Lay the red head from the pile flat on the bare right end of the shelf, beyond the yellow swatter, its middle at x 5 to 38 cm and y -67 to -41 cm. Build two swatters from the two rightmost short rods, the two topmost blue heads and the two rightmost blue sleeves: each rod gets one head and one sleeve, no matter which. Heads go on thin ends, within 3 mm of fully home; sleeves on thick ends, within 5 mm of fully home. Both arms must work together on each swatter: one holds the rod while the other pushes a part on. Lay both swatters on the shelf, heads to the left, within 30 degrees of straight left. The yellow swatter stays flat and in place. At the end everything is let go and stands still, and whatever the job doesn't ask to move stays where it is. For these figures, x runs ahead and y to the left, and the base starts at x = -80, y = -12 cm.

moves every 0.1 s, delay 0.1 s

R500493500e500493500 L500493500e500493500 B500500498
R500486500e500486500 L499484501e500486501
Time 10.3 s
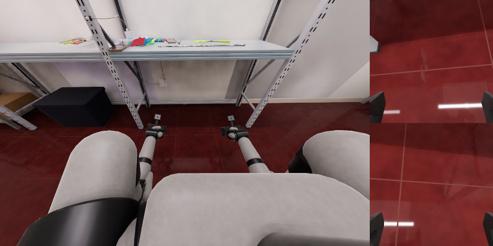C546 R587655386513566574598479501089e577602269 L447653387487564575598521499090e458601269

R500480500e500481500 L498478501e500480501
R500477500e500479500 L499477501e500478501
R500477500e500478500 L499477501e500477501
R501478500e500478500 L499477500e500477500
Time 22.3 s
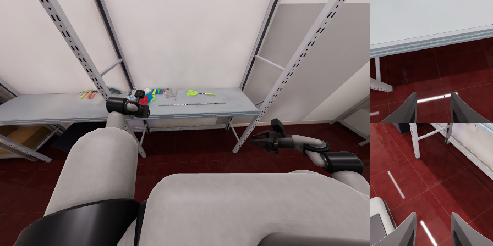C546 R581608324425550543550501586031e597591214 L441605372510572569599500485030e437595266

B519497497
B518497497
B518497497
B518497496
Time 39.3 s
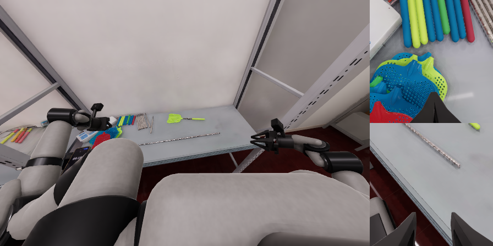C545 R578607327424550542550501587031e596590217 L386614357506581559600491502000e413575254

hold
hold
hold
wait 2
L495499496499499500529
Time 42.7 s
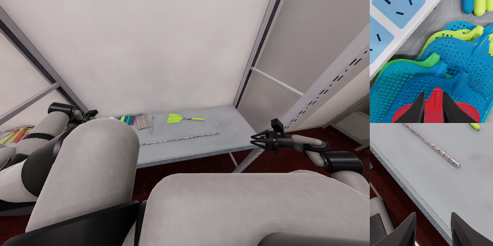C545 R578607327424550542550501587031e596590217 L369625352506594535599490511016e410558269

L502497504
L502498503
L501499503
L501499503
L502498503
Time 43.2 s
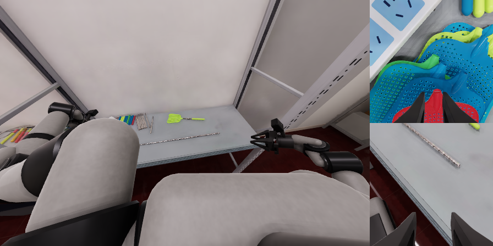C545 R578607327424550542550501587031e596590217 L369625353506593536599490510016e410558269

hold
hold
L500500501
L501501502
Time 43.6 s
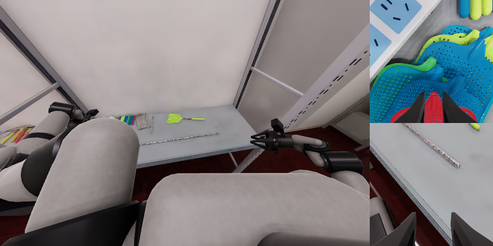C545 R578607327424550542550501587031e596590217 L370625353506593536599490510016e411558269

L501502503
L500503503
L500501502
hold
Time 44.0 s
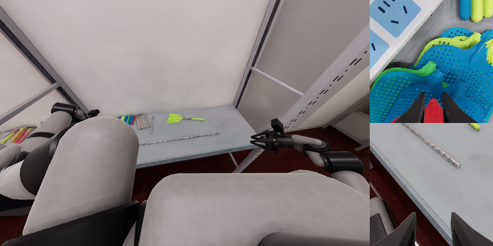C545 R578607327424550542550501587031e596590217 L370626354506593536599490510016e411558270

hold
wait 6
L500499500500500500492
L500499500500500500492
L500499500500500500495
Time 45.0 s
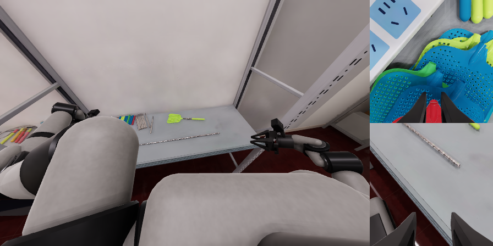C545 R578607327424550542550501587031e596590217 L370626354506593536599490510013e411558270

hold
hold
L500499500500500500488
hold
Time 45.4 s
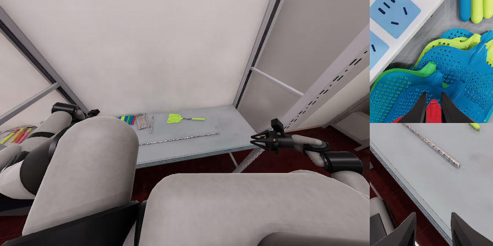C545 R578607327424550542550501587031e596590217 L370626354506593536599490510013e411558270

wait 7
L500497499
L500495499
L502489499
L505483499
L514480499500502501490
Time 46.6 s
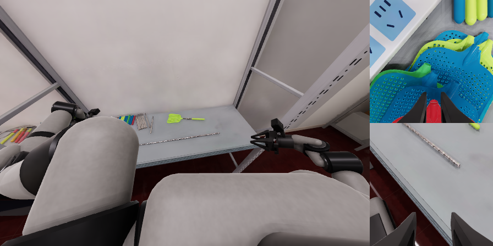C545 R578607327424550542550501587031e596590217 L371624355507593537599489509013e411558270

L523484496498504501490
L538493497497509502490
L546497499498513503490
L553501499498515502490
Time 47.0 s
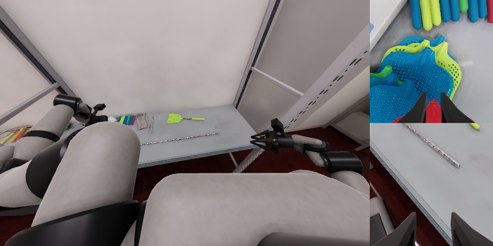C545 R578607327424550542550501587031e596590217 L384618357509593536600491499013e409559266

L554503499497516503490
L556503500497517503490
L557502502498517503490
L556499503499516504490e501490509
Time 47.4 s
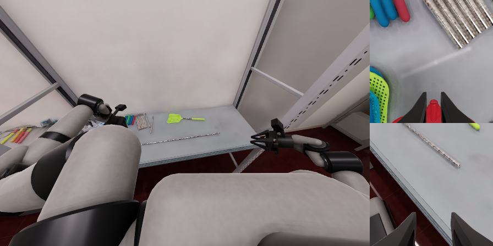C545 R578607327424550542550501587031e596590217 L408620357515594530597492476013e410560265

L556495507500517504490e502487514
L557494507500517503490
L555492510501517503490
L560494509500518502490
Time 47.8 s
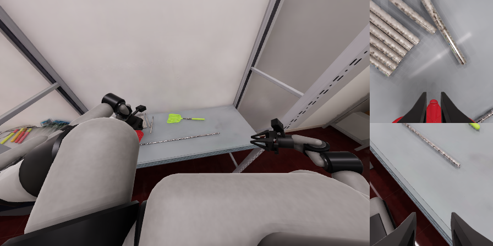C545 R578607327424550542550501587031e596590217 L431622358516596524588497453013e412558270

L559495507499517502490
L559492509500517502490
L559493510500516502490
L559494511500514502490
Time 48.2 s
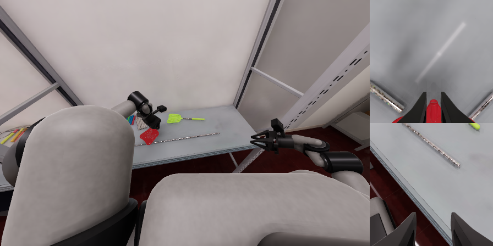C545 R578607327424550542550501587031e596590217 L457622360519597517573498432013e418557280

L557495512500512502490e527492531
L559494513501511501490e530492532
L559493515501510501490
L561493516501510500490
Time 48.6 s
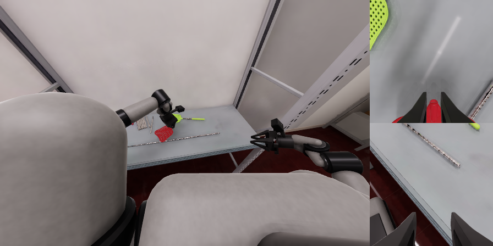C545 R578607327424550542550501587031e596590217 L480623363519597513560499420013e429556292

L562495514500510500490
L561496512500510500490
L562496512500510500490
L562496512500510500490
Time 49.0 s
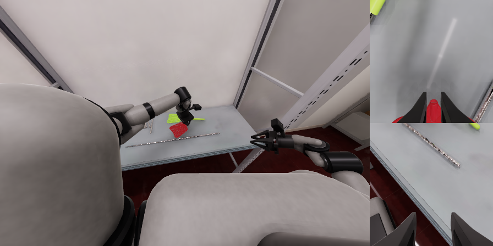C545 R578607327424550542550501587031e596590217 L504623369519598510549499413013e446555303

L563496512500510501490
L563495511500510501490
L565495510500510500490
L564496510500510500490
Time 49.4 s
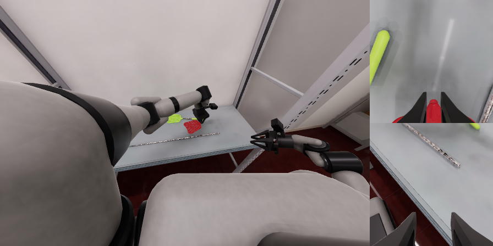C545 R578607327424550542550501587031e596590217 L527624374518598507537499407013e469551310

L562498508500510500490
L557501506500508500490
L553503504499506499490
L542510498498504499490
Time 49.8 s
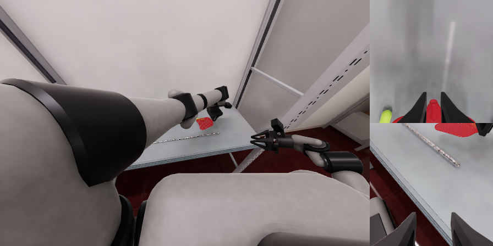C545 R578607327424550542550501587031e596590217 L548624380517598507527502404013e495546309

L536521492497503499490e533544487
L522529489495500499490e524545489
L513529491495499499490e516541492
R498504499 L510521493497500498490
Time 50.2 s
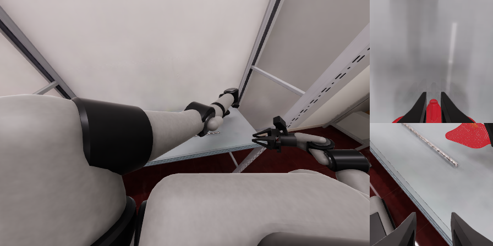C546 R581605322425551543550501586031e597591213 L559626375516598506523502403013e509553301

R499503499 L506512497
R500497499 L500506500
R500495499 L499504500
R500496500 L499503500
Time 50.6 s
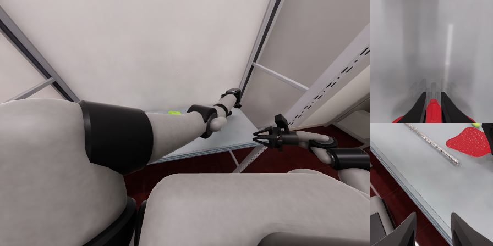C546 R582603326425550543551501586031e598592217 L563626378518598504522500402013e512554304

R499498500 L499503500
L499503500
L499503500
L499503500
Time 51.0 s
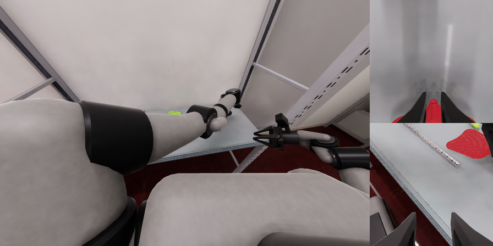C546 R582602326425550543551501586031e598592217 L563627378518598504522500402013e512555304

L499502500
L499502500
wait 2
L500501500500500500514
hold
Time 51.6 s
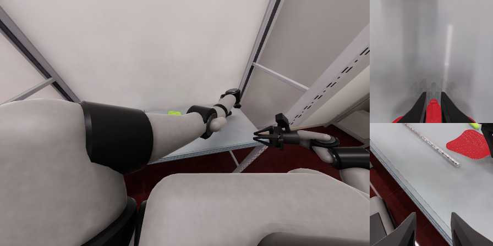C546 R582602326425550543551501586031e598592217 L563627378518598504522500402013e512555304

hold
L500502500500500500492
L500502500500499500490
L500501500500500500495
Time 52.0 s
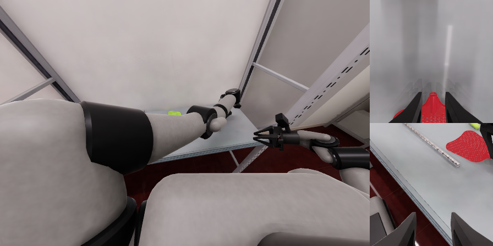C546 R582602326425550543551501586031e598592217 L563627378519598504522500403018e512555304

hold
hold
hold
L500501500500500501515
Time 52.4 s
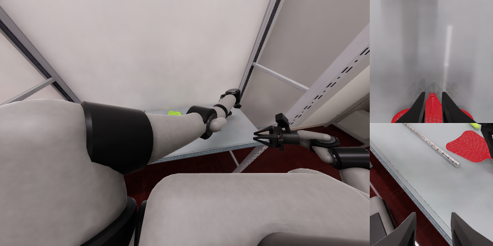C546 R582602326425550543551501586031e598592217 L563627378519598504522500402015e512555304

L500501500500500500515
L500501500500500500509
L500502500
L500502499
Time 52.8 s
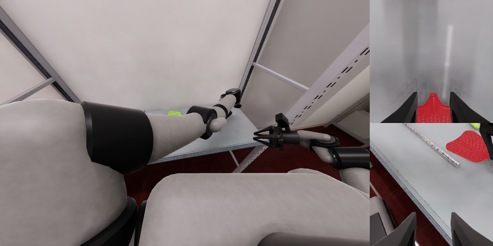C546 R582602326425550543551501586031e598592217 L564626378519598504522500402030e512555304

L500502499
hold
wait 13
R500494500e500494500 L500494500e500495500
R500487500e500487500 L500487500e500487500
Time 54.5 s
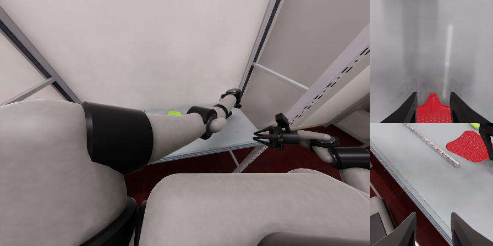C546 R582602326425550543551501586031e598591217 L564627377518598504522499402030e512555304

R500485501e499482500 L497482503e501482499
R499483501e498478500 L498477504e502478499
R501486501e499483500 L501483502e503483499
R501494501e498491500 L500491503e503492498
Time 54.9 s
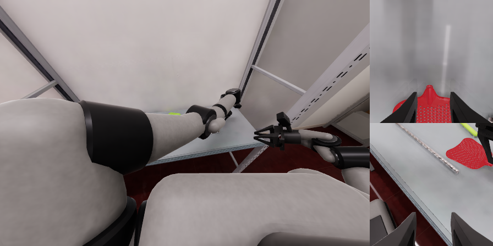C546 R580599322425550543550501587031e598590213 L562624373519598503523499403030e510553300

Re497494499 L500497501e503496498
Re496495499 L500498500e503497498
Re496495499 L500497501e503497498
Re497495499 L499496503
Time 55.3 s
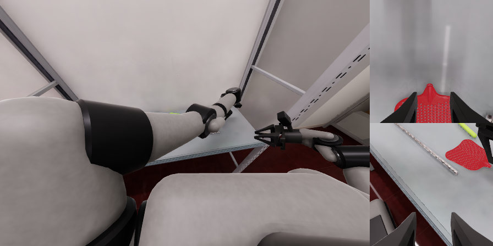C546 R580598322425550543550501587031e598590214 L562624373519598503523499403030e509553300

Re496495499 L501497502
Re496495499 L501498500
Re496495499 L502498499
Re496495499 L501498500
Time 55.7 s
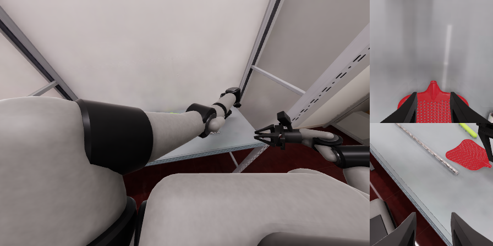C546 R580598322425550543550501587031e598590214 L561624374519598504523499403030e509553300

Re496495499 L498499501
Re496495499
Re496495499 Le503499497
Re495496499 Le504499497
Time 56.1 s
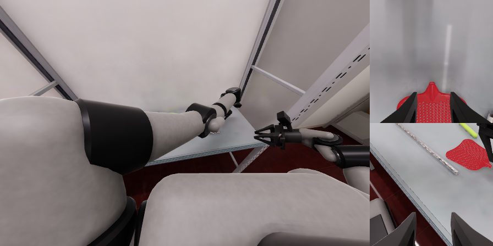C546 R580598322425550542550501587031e598589214 L561624374518598504523499403030e509552300

Re495496499 Le504499497
Re495496499 Le504499497
Re495495499 Le504499497
Re496495499 Le504499497
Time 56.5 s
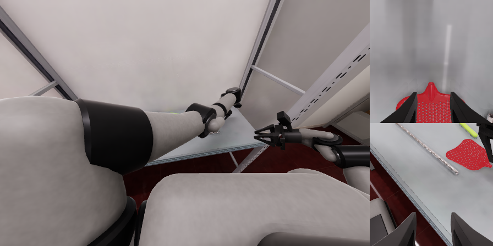C546 R580598322425550542550501587031e598589214 L561624374518598504522499403030e509553300

Re495495499 Le504498497
Re495496499 Le504498497
Re495496499 Le504499497
Re496495499 Le504499497
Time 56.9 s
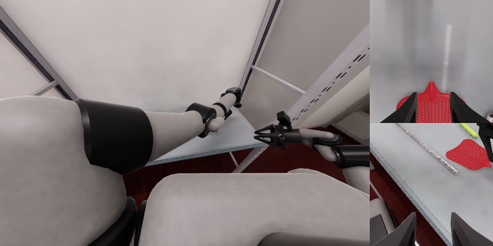C546 R580598322425550542550501587031e598589214 L561624374518598504522499403030e508553300

Re496495499 Le504499497
L495496498
L489492497
L472484497
L459480496
L450478495500497500500
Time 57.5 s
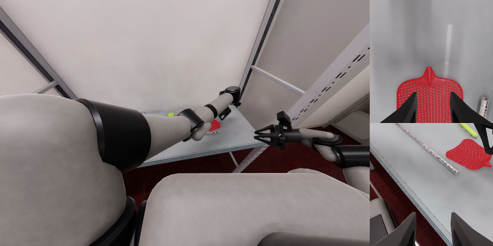C546 R580598322425550542550501587031e598589214 L556618372519598504522500402030e497559302

L445476497501496499500e436498508
R500500501 L439482502503492496500e434499503
R500500503 L432487510505487495500
R497502513500505500500 L427497515506481491496
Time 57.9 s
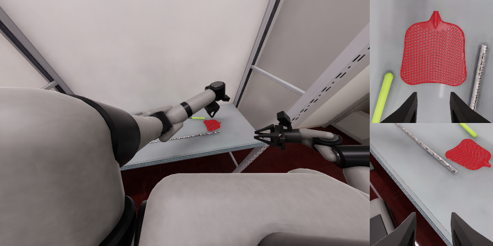C546 R580599322425550543550501587031e599590214 L536609371524597509529501404030e473564303

R493503524499509499500 L427508514506479488500
R488505538499513498500 L427514512506478487495
R487506548499516496500 L429514511506478487500
R486506553499518496500 L437511510505480488500
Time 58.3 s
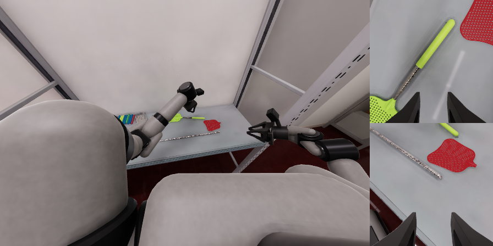C546 R577603333432551553563504577031e600590220 L506608379534589529558505418024e456577294

R487504555499518496500 L445511508505483489500e491529472
R486503554500519496500e506500550 L464507505504489491500
R487501554500520496500e497503551 L476506503502493495500
R486504543499523498500 L492502501501497497500
